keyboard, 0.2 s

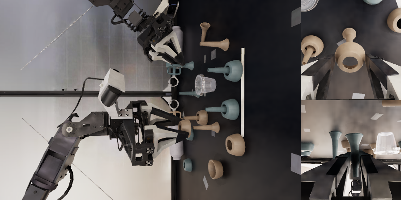R -500 144 86, 20 66 -72, 96 0 27, 9. L -405 118 -64, 0 100 0, 87 0 -50, 36. Camera 198, -99 14 -2, 14 99 0

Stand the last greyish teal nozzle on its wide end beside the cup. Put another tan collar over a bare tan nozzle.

R> f3 x9 L> f6 x11
